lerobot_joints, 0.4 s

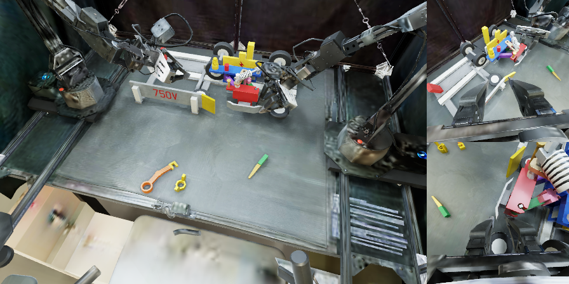R joints -36 -6 56 73 37 -120, 70 -154 62, -25 63 -74, 91 41 4, 25. L joints -17 -11 41 68 51 -104, 50 96 181, 58 -59 -57, -71 -71 0, 45. Camera -563 -161 708, 57 15 -81, 25 -97 -1
{"right_j1.pos": -35.7, "right_j2.pos": -6.3, "right_j3.pos": 56.0, "right_j4.pos": 72.7, "right_j5.pos": 36.6, "right_j6.pos": -120.0, "right_grip.pos": 41, "left_j1.pos": -16.8, "left_j2.pos": -10.9, "left_j3.pos": 41.2, "left_j4.pos": 67.9, "left_j5.pos": 51.3, "left_j6.pos": -104.1, "left_grip.pos": 76}

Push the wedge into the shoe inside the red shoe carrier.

{"right_j1.pos": -37.3, "right_j2.pos": -8.9, "right_j3.pos": 56.7, "right_j4.pos": 69.1, "right_j5.pos": 38.6, "right_j6.pos": -117.2, "right_grip.pos": 43, "left_j1.pos": -16.8, "left_j2.pos": -10.9, "left_j3.pos": 41.2, "left_j4.pos": 67.9, "left_j5.pos": 51.3, "left_j6.pos": -104.1, "left_grip.pos": 76}
